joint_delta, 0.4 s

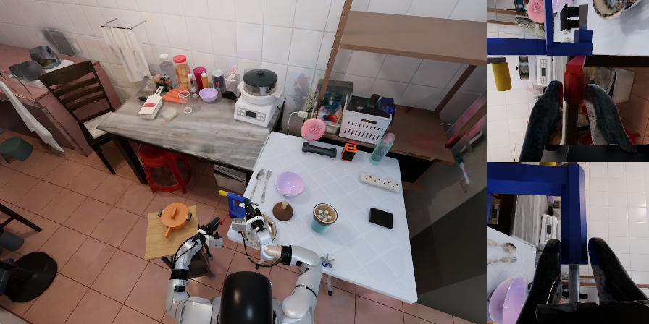R joints -63 -33 66 -21 -27 59 12, 394 14 237, 91 40 -7, 8 1 100, 24. L joints -12 34 3 5 48 -32 -25, 363 138 119, 81 -52 -26, -26 8 -96, 19. Camera -66 -7 1034, 65 4 -76, 4 -100 -2

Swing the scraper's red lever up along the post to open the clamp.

R488507499501492500495476 L382510481585455482458497
